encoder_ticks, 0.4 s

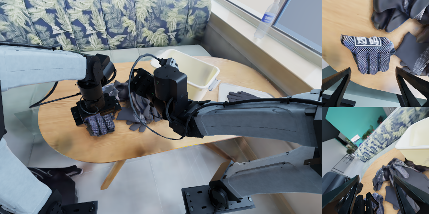R joints 40 72 30 31 22 45, 336 -28 214, 94 30 -17, 12 -76 -64, 76. L joints -22 95 64 -54 -5 -45, 290 131 71, 12 6 -99, 39 -92 -1, 98. Camera -92 5 544, 66 -16 -74, -15 -99 8
2508,2868,2392,2401,2303,2558,76,1801,3133,2778,1434,1987,1538,98

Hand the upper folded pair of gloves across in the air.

2508,2868,2392,2401,2303,2558,77,1805,3155,2749,1480,1988,1547,98
